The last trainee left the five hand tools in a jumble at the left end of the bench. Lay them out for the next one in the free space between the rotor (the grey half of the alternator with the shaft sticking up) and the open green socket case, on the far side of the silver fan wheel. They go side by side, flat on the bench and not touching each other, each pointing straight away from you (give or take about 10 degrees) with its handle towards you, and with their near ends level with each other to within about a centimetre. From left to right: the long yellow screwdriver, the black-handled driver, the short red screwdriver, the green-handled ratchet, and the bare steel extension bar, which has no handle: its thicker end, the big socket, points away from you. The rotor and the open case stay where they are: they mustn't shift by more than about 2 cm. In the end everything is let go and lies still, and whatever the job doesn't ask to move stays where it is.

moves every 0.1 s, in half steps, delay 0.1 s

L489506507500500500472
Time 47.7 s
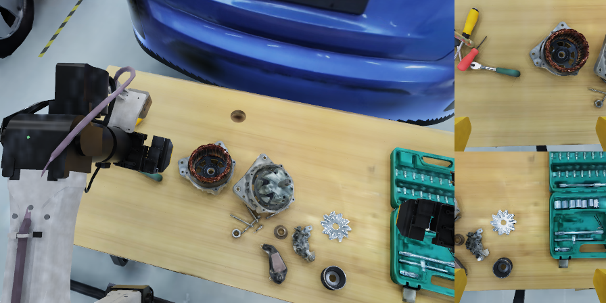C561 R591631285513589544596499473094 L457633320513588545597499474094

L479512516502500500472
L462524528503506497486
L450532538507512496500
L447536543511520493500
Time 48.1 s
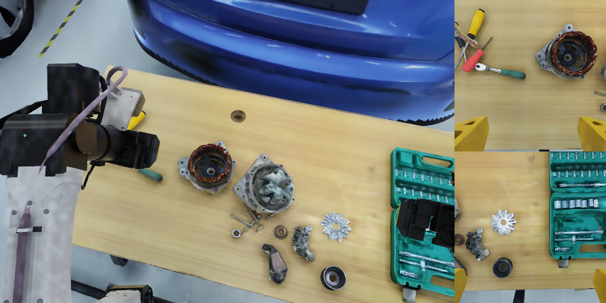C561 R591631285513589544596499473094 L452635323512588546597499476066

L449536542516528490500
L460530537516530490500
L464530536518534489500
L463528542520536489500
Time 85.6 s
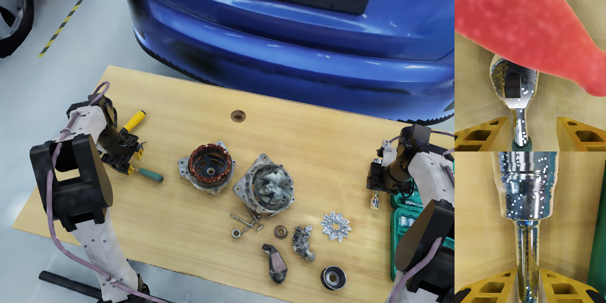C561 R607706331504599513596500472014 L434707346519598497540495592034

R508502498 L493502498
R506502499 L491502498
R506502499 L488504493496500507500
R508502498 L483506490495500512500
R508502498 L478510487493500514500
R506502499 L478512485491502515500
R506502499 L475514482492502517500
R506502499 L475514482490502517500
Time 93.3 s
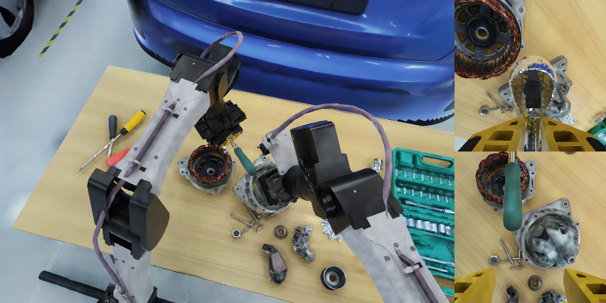C561 R525647314471582549586501550050 L503661339525597505582476551010

R489522505 L529514491496504493491
R492522500 L528510489496506493491
R493520498 L526502489498506492491
R495516495 L527500491498506492491
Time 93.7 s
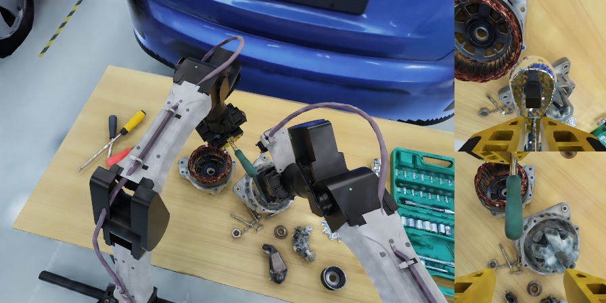C561 R524648315471582550587501550050 L504664339525597504582476552010

R495514495 L527498491498506492491
R495514495 L527496491498504492491
R495514495 L527496491498504492491
R495514495 L527496491498506492491
R495514495 L527496491498506492491
R495514495 L527496491498506492491
R495512497 L527496491498506492491
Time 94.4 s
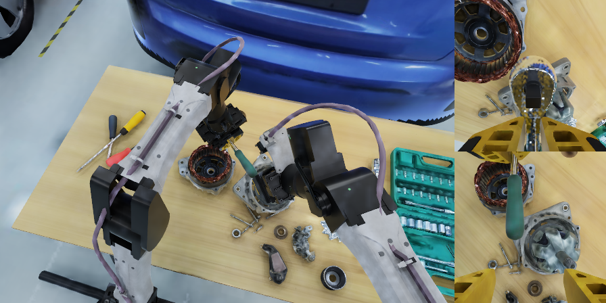C561 R524648315471582549587501550050 L504664340525597504582476552010

R498508499 L527496491498506492491
L527496491498506492491
L523496492498504492491
L515496496500502494491
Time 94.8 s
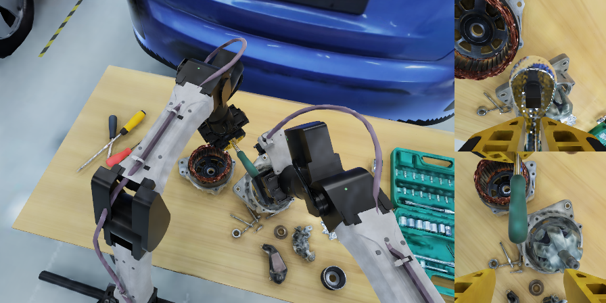C561 R523649315471582548587501550050 L505664338527596503583476551010

L508498500
L504498501
hold
hold
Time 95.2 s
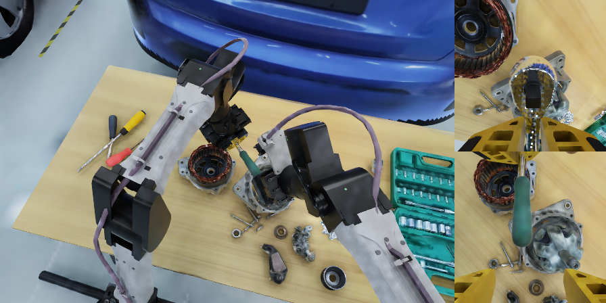C561 R523650315471583548587501550050 L507664339529596503582474550010

hold
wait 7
R494512508 L498498499
R486526516500502502500 L496498499500500502491
R482540519 L496498499
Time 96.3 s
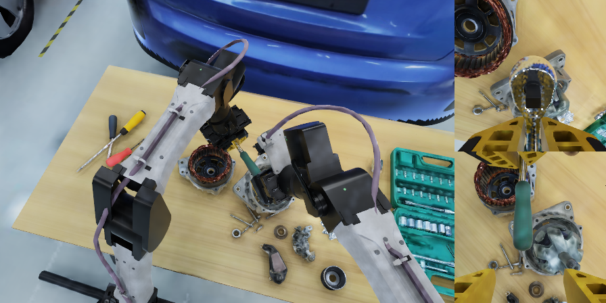C561 R523650316470582549587501550050 L507664338529596503582474550010

R484544517 L494496500503500503491
R488538516496502501500 L494496500
R492522510 L494496500
R494516508 L494494500
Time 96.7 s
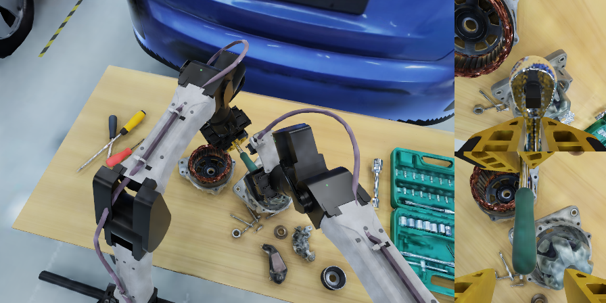C561 R520657319470582549587502550050 L507665338528596503583474550010

R494514508 L492494500
R492518508 L492494502
R494520508 L492492502
R495516505498502500500 L494492501
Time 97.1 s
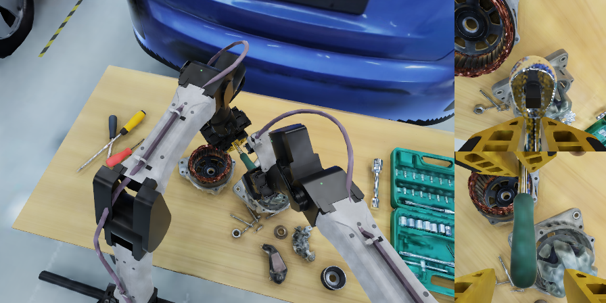C561 R519659320470582549587502549050 L507665338528596502583475550010

R495514505 L492492502
R495514505 L492492502
R497512505 L495490503
R499510502 L495490503
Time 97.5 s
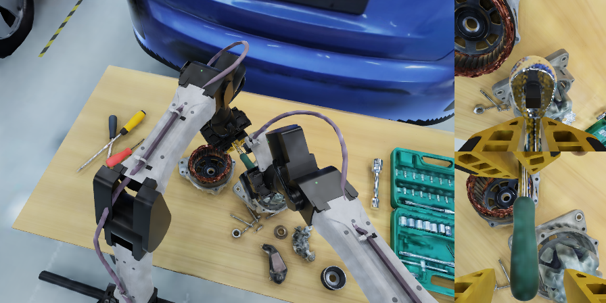C561 R518661321470582549587503549050 L507665338528596502583475550010

R500506502 L493490504
L495490503
L495490503
L495490503
L495490503
R500504500500500500460 L495490503
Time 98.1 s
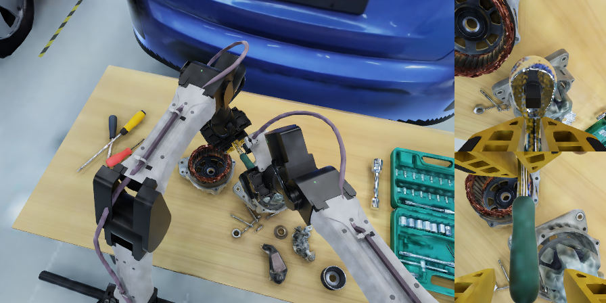C561 R517661321470582549587503549050 L507665338528596502583475550010

R500502500500500500460 L495490503
R502500500500500500471 L497490503
R504500501500500500478 L494490500
R504500501500500500478 L494490501
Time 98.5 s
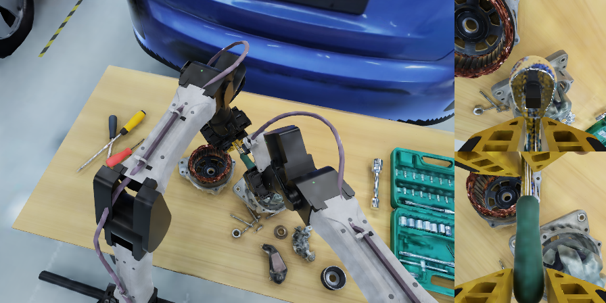C561 R517662321469582549587503549023 L507665338528596502582475551010

R504500501500500500478 L494490500
R504500501 L494490500
R504500501 L494490500
R504500501 L494490500
L494490500
L496490501
L496492499
L496492501
L496492499
L498492499
L498492499
L498492499
L498492500
L498492499
L498492500
L498492500
L498492500
L498492500
L498492500
L498492500502500500540
L498494500502500500540
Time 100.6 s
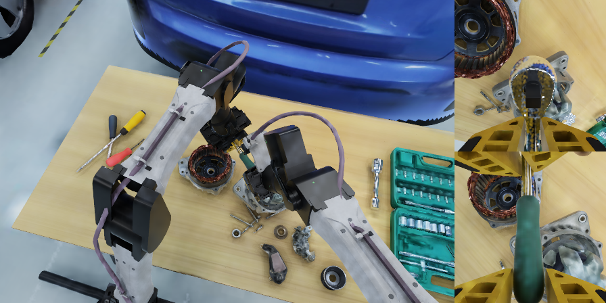C561 R517662321469582549587503550023 L506665338527596503582475551016

R500496502 L499496502502500500527
R498486509 L499508504
R496486507 L501518504
R496486507 L501518504
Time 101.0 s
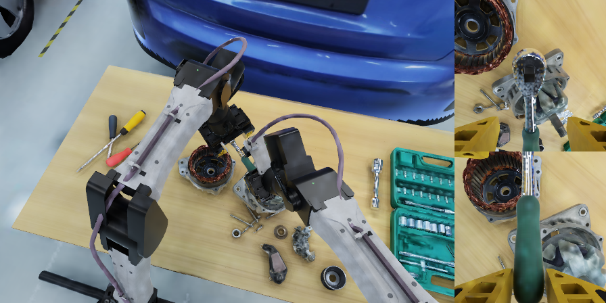C561 R518663320471583547587503549023 L506662338528596506582473550050

R496486507 L501518504
R496486507 L495504503
R496486507 L490488502
R507484504 L480462509504502499500
R520480499 L473446517513504495500
R538474494 L446466524515510500500
